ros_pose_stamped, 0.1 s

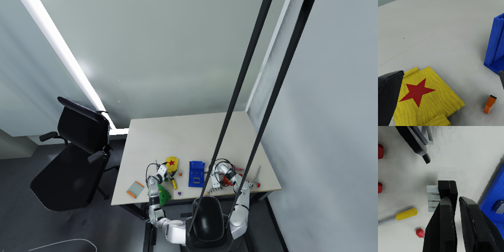R 331 -104 58, 17 -1 -98, -6 100 -2, 6. L 394 174 115, 71 -65 -29, -69 -72 -9, 82. Camera -77 75 1094, 65 -4 -76, -9 -100 -2
right_pose: {position: {x: 0.3306, y: -0.1036, z: 0.0577}, orientation: {x: -0.030, y: 0.996, z: -0.007, w: 0.086}}
right_gripper: {position: 0.0056}
left_pose: {position: {x: 0.3943, y: 0.1742, z: 0.1151}, orientation: {x: 0.733, y: -0.326, z: 0.567, w: 0.188}}
left_gripper: {position: 0.0822}

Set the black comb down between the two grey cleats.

right_pose: {position: {x: 0.3315, y: -0.0999, z: 0.0641}, orientation: {x: -0.028, y: 0.996, z: 0.002, w: 0.088}}
right_gripper: {position: 0.0000}
